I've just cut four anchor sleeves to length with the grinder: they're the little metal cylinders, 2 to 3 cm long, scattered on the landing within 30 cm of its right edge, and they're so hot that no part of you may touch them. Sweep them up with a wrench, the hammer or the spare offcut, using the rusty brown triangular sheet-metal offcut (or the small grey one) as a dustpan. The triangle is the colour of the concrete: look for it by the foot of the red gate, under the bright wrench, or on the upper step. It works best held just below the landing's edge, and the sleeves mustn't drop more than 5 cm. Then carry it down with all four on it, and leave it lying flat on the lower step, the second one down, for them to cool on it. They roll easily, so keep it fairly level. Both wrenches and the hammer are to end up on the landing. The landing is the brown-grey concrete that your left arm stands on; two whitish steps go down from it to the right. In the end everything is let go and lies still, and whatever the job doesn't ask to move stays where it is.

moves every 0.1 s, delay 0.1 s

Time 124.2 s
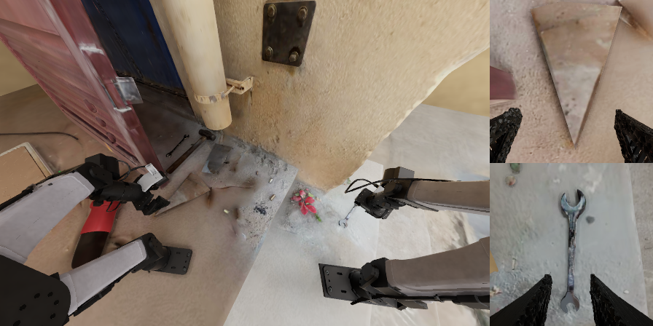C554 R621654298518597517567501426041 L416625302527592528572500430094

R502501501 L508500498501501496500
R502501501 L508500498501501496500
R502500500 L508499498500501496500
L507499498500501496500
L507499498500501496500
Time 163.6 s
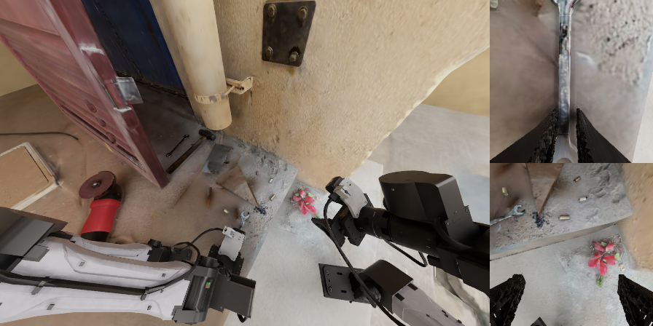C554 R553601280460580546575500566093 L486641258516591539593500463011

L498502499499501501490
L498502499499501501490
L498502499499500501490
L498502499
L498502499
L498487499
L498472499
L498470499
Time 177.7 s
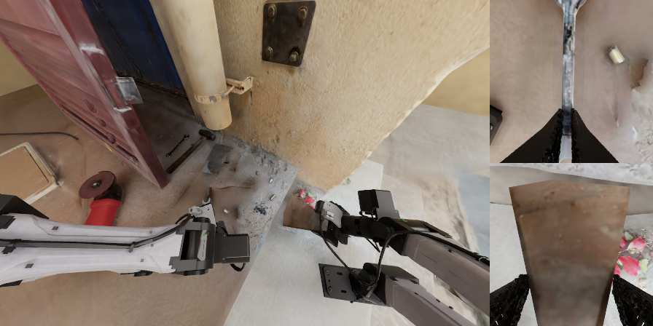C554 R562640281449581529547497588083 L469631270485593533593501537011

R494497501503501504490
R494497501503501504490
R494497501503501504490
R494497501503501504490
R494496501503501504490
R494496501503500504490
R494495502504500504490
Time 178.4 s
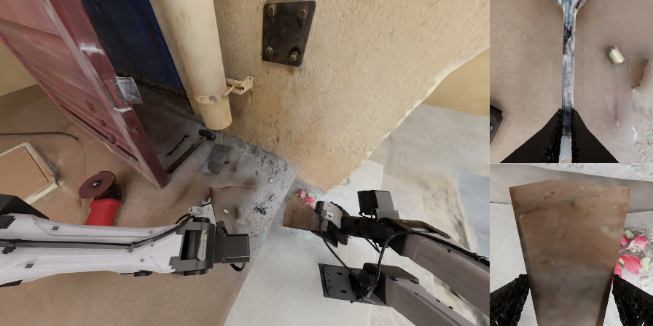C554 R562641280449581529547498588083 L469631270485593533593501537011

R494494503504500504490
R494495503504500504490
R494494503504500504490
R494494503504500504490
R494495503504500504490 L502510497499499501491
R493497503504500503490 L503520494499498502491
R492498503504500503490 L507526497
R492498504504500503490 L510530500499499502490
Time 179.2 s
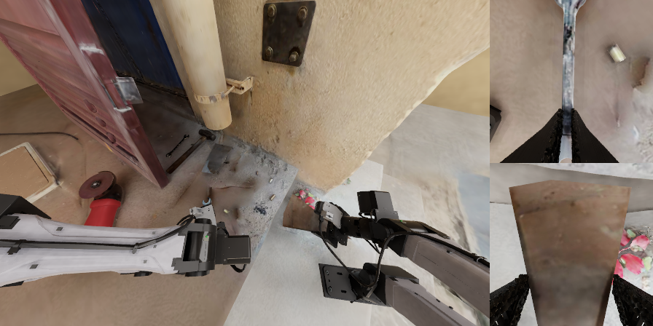C554 R561641280449581529547498588083 L470634269484593533593503537011

R494498505504500503490 L520524505499499499490
R494499505504500503490 L528518509500499496491
R494500505504500503490 L530515511500500496491
R493501503503500503490 L531514513501500496491
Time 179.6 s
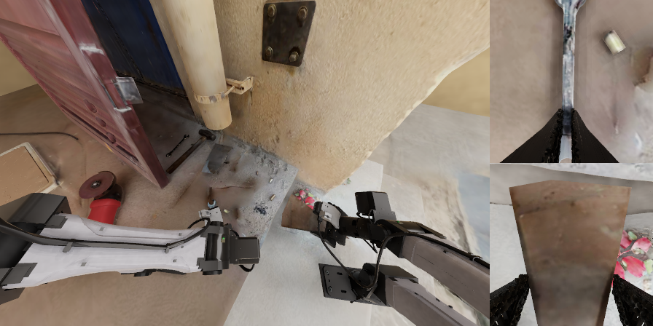C554 R561642280449581529547498588083 L476639270484593533593502538011

R494500504503501502490 L528512513
R494500505503501502490 L527511514
R494500505504501502490 L530509514500501500490
R494500504503501502490 L531508516499501501490
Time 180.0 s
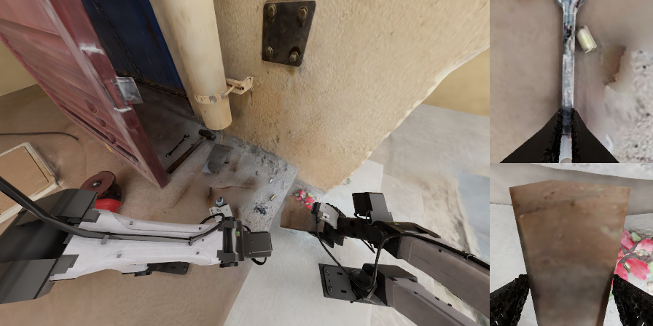C554 R560643280449581529547498588083 L482640273485593534592501538011

R495499504503501502490 L532508517
R496497505504501502490 L532509517
R497497505504501502490 L531510517499501503490
R497497504504500502490 L530511516499502504490
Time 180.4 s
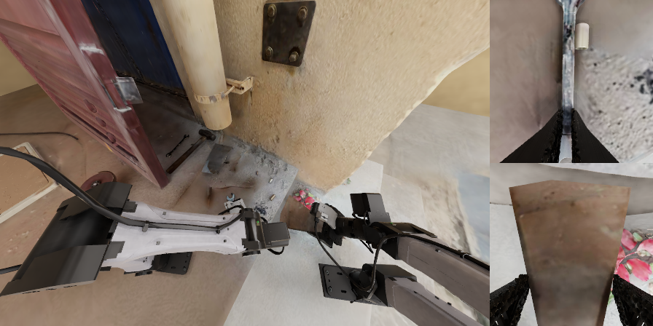C554 R559644280449581529547498588083 L496640278487593535592499539011

R497497504503500502490 L528511516499504504490
R497497504503500502490 L525511515498506505490
R497496504503500502490 L514510512498506505490
R497495504504500502490 L512511510499509504490
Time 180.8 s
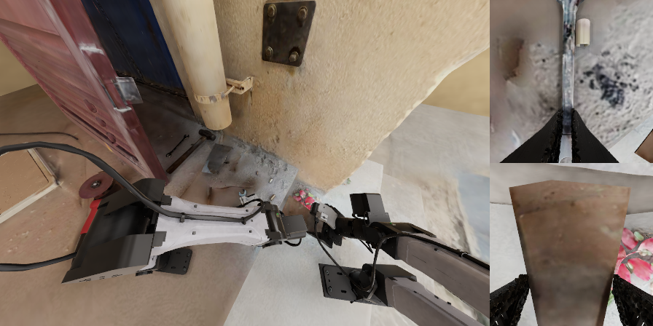C554 R559644280449581529547499588083 L506640282488593535593498536011

R497495505504500502490 L510511508499512503490
R497495505504500502490 L513511508499512502490
R496495505504500502490 L513509508499516501490
R496495505504500502490 L511507508500520500490
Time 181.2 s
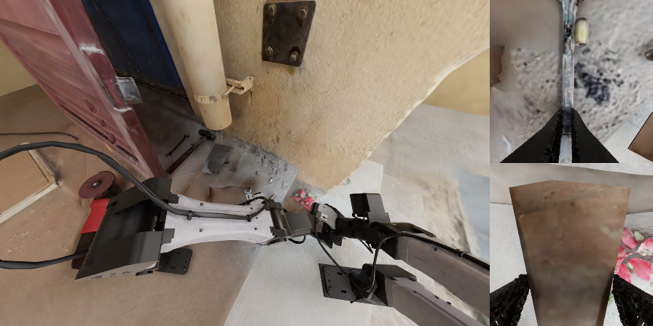C554 R559644280449581529547499588083 L508640283490593535597501526011

R497495505504500502490 L511508506499523500490
R497495505504500503490 L511509503498524499490
R497495505504500503490 L512506502497519497490
R496495505504500502490 L514505501496520496490
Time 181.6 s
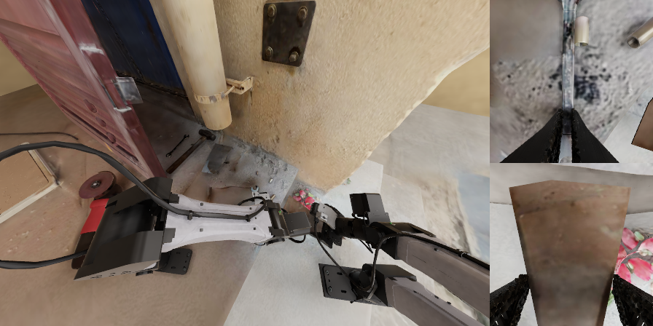C554 R559644280449581528547499588083 L511641284495593537600503505011

R496495504505499502490 L513506499496521496490
R496495505505500503490 L512506499496521496490
R497495505505500503490 L512506498496520496490
R496495505504500502490 L511506498496517497490
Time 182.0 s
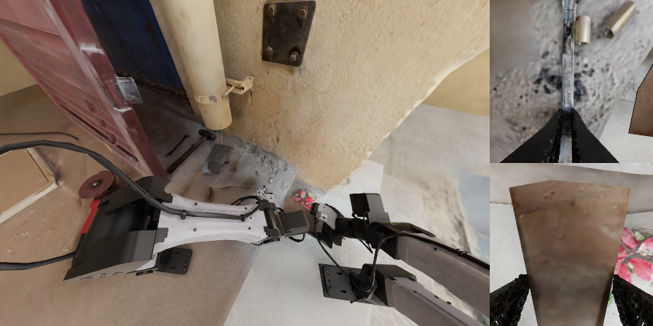C554 R559644280449581529547499588083 L513641284502593537599503487011

R496495504504499502490 L510506498496515497490
R496495504504500503490 L508506498496510497490
R497495505504500503490 L506506498496507496490
R496495504504500502490 L504506499497504497490
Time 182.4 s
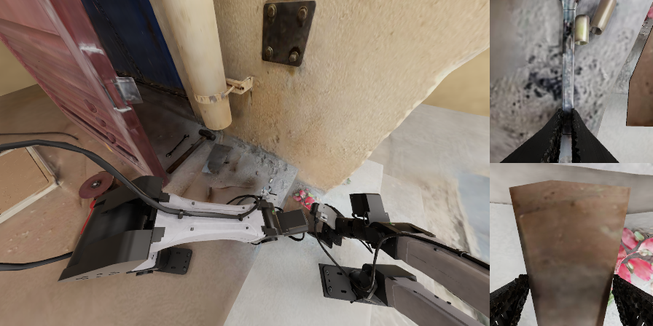C554 R559644280449581529547499588083 L514641284505593536597504478011

R496495504504499502490 L503506500498503498490
R496495504504500503490 L503506500498502498490
R497495505504500503490 L504505500498501497490
R496495505504500502490 L504505500498501497490
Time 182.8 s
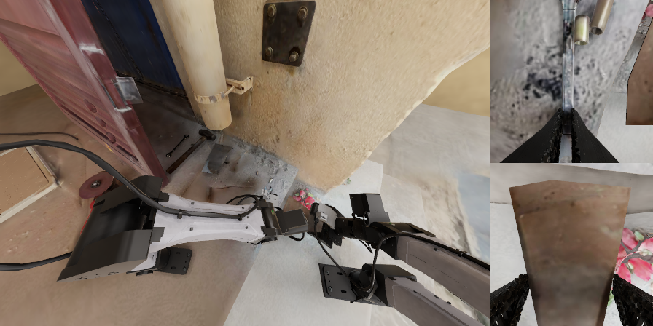C554 R559645280449581529547499588083 L514641284505593536597504476011

R496495504504499503490 L504505500498501497490
R496495504504500503490 L504505500498501497490
R497495505504500503490 L504505500498501497490
R496495504504499502490 L504505500498501497490
R496495504504499503490 L503506500498501498490
R496494504504499503490 L503505499
R496494504504500503490 L502505499
R496494504504500503490 L502505499
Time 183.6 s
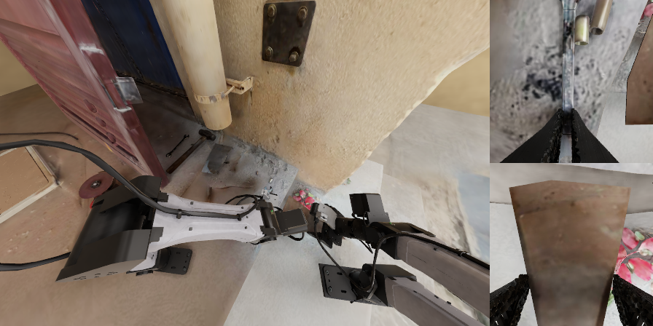C554 R559645280449581528547499588083 L514641284506593536597503475011

R496494504504499503490 L502505499
R496494504504499502490 L502505499
R496494504504499503490 L502505499
R496494504504499503490 L502505499
R496494505504500503490 L502505500
R496494504504499503490 L502505500
R496494504504499502490 L501505500
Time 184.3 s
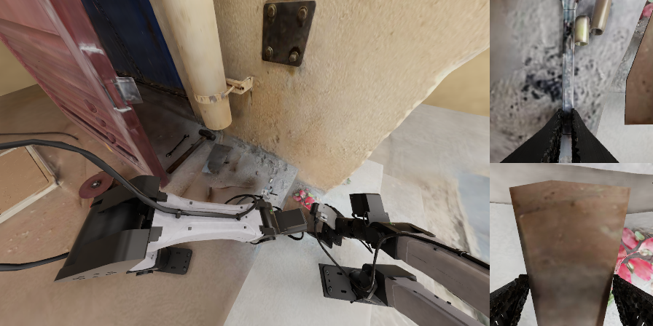C554 R559645280449581528547499588083 L514641284507593536597502475011

R496494504505499502490 L501505500
R496495504504500503490 L501504500
R496494505504500503490 L501504500
R496494505504500503490 L501505500
R496495504504500503490 L501504500
R496494504504500503490 L500505499
R496494505505500502490 L500505499
R496494504504499503490 L500505500
R496494505504500503490 L500505499
R496494505504500503490 L500505499
R496494504504499502490 L500504500
R496494504504500503490 L500505499
R496494505504500503490 L500504499
R496494505504500502490 L500504500
R496494504504500503490 L500505499
R496494505504500503490 L500505499
R497494505504500503490 L500505499
R496495504504500503490 L500504499
R496494505504500502490 L500504500
R496494504504499502490 L500505499
R496494505504500503490 L500505499
R497494505504500503490 L500504500
R496494505505500503490 L500504499
R496494505504500503490 L500504500
R496494504504499503490 L500504500
R496494505504500503490 L500504499
R496494504505499502490 L500504499
R495494506506499502490 L500505499
R495493508507499502490 L500505500
R495492510508499502490 L500504500
R495492511508499502490 L500504499
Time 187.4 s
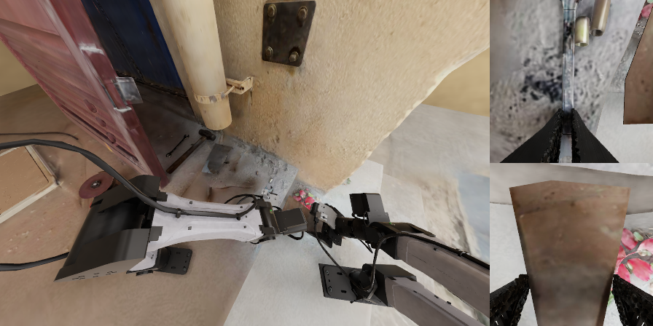C554 R559644280449581529547498588083 L514641284507593536597502475011

R495491511508499502490 L500504499
R495491511509499502490 L500504500
R495492510508499502490 L500504500
R495492509507499502490 L500504499
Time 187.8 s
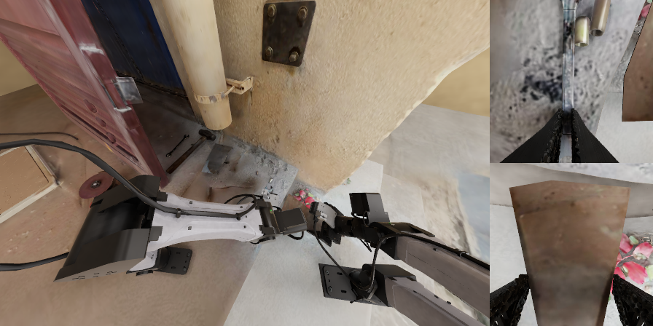C554 R559644282449580531546495589083 L514641284507593536597502475011

R496493507506499503490 L500504499
R496493506505500503490 L500504500
R496493506505500502490 L500504499
R496493506505499502490 L500505499
R496493506505500503490 L500504499
R496493506505500503490 L500504499
R496493506505500502490 L500504500
R496493506505500502490 L500504499
R496493506505500503490 L500504499
R496493506505500503490 L500504499
R496493506505500503490 L500504500
R496493506505500503490 L501506498498500500490
R496493506505500503490 L501507497497501499490
R496493506505500503490 L502507497497503499490
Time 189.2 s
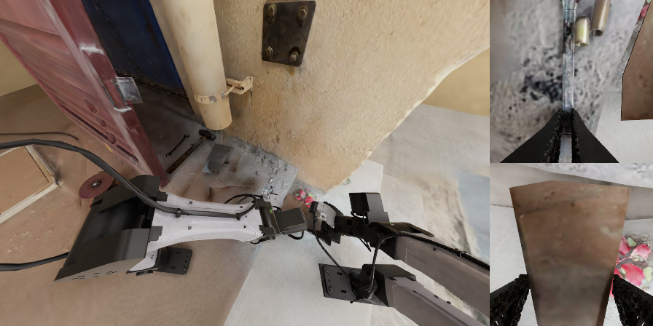C554 R559644282449580532546494589083 L514641284508593535597502475011

R496494505505500503490 L503507497497505499490
R496495504504499502490 L505506497498508500490
R497496502502499502490 L506506496498511500490
R497497501 L511507493498515501490
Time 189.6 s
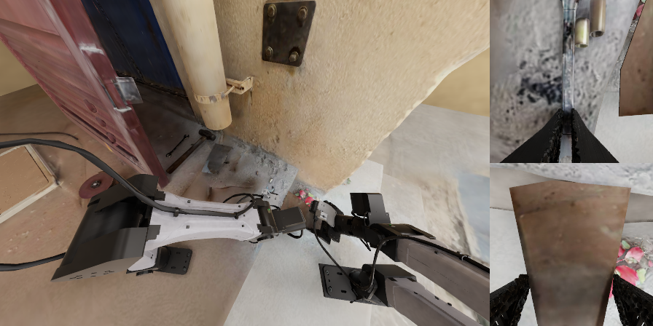C554 R559643283449578535546491588083 L515641285511593534595500470011

R497497501 L516508490498518501490
R497497501 L520509487498517502490
R497497501 L524510485498516503490
R497497501 L526510484498511503490
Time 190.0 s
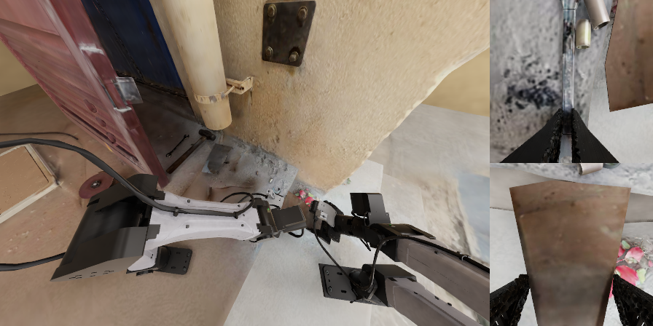C554 R559643283449578535546491588083 L519641284515593533591500458011

R497497501 L526509481498507503490
R497497501 L524508479498506503490
R497497501 L522507478498506503490
R497497501 L527507474497509502490
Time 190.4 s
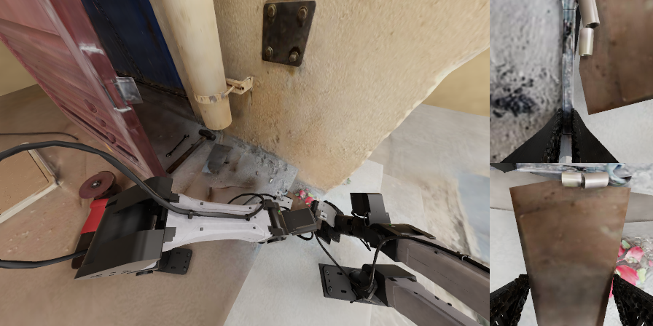C554 R559643283449578535547492588083 L523641283513593534589504455011

R497497501 L531506470496512500490
R497497501 L530506471495512498490
R497497501 L530506471494512496490
R497497501 L530506471493512495490
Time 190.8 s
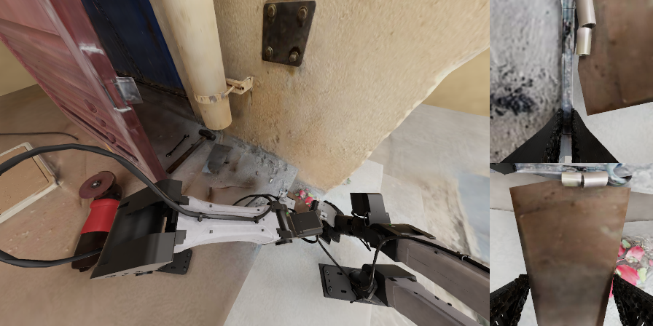C554 R559643283449579535547492588083 L524641283509593535589508455011

R497497501 L530506471493512495490
R497498501 L532499473494511493490
R497498501 L533493474494511492490
R498498501 L531479475494511492490
R498498501 L528466476494511492490
R498498501 L524453480494512491490
R499498502 L521442485495512490490
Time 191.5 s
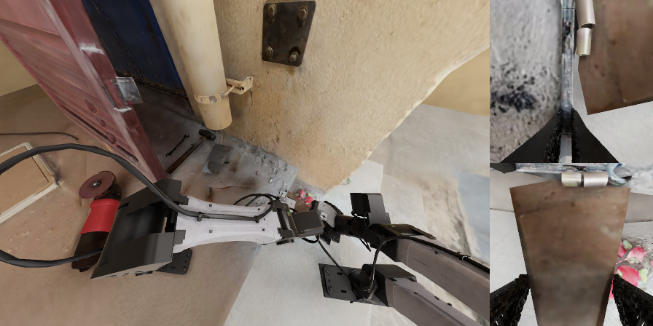C554 R558643283448578534547493588083 L523640282507594534589510455011

R499498503 L520435488496512489490
R499498503 L504442505499509492490
R499498503 L484460518500507497490
R499498503 L472476526500506501490
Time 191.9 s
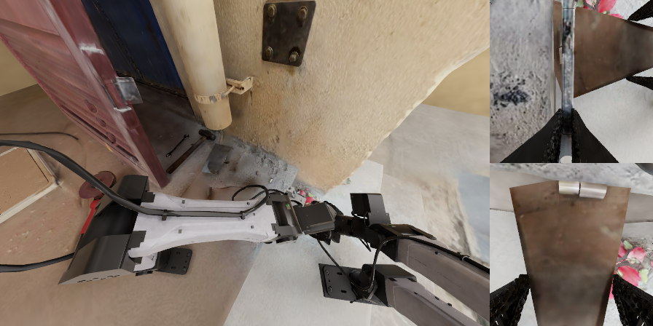C554 R558643283448578534547493588083 L529626281522594527583496444011

R502498504 L466485533501505502490
R505499504502500502490 L468487533501507501490
R508499505 L473485532502509499490
R506500503 L487483522502508497490
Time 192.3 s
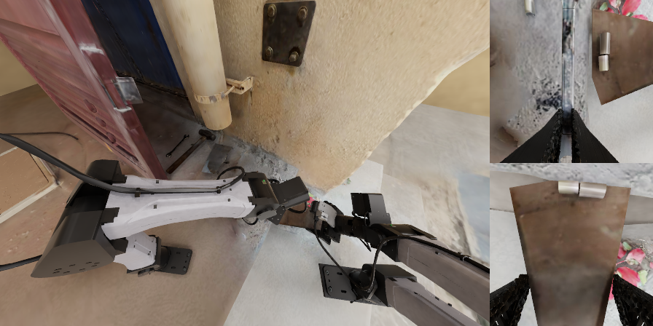C554 R558641284444575535545492589083 L515627292517595525582500442011

R511504504498502499490 L491482523503508496490
R515506506496503498490 L489483526503508495490
R519508508495504497490 L483484531503508496490
R517505508496504496490 L488483525503506496490
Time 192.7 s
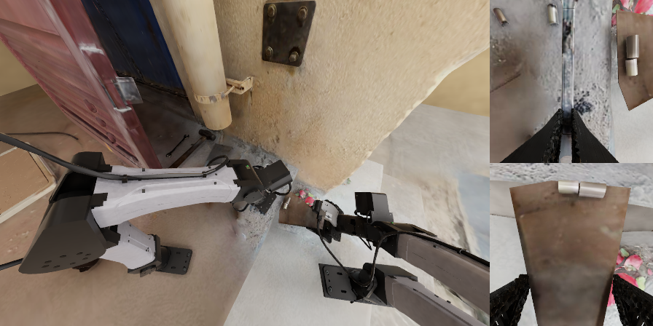C554 R559642285441573535545493589083 L509626301519595523579500438011

R515503510497503496490 L490482526503507495490
R515504511497503496490 L489483526503508495490
R517506513496504496490 L484484531503509495490
R516506510496504495490 L488483525503506496490
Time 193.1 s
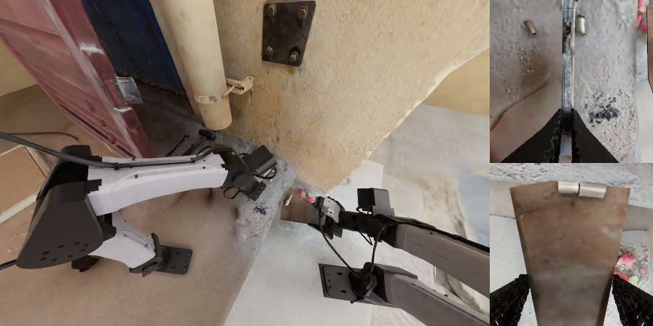C554 R561641287441572536544492589083 L504626309520595523576499435011

R515506509496504495490 L492483526504507495490
R515506509495504496490 L494484528503508495490
R517507511494504496490 L492484536503509495490
R516507508494504496490 L494485532503506495490
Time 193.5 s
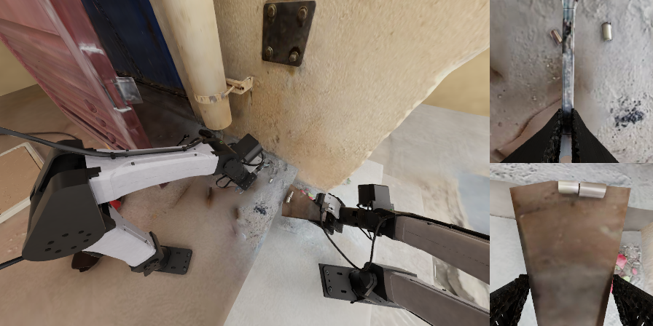C554 R563641291441572536544492589083 L496625319522595521574498432011

R514507507495504496490 L498490533504507496490
R513508504495504496490 L499498533503508496490
R513508503494504496490 L500501530502507496490
R513508503494504496490 L499508529502505497490
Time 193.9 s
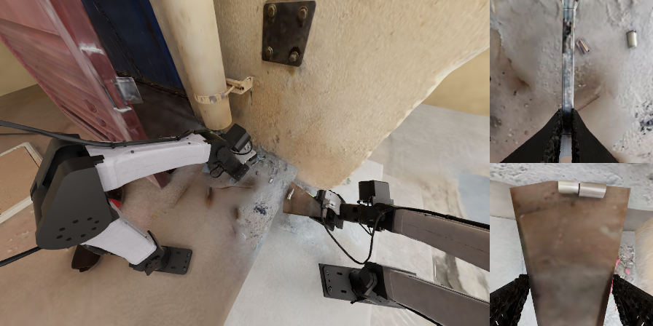C554 R564641294441572537544491589083 L492626326523595521571498430011

R512507501494504496490 L503510523502505497490
R511508499493504496490 L507511519502505497490
R511508497493505496490 L509506514502504497490
R510508497493505496490 L508505513502503497490
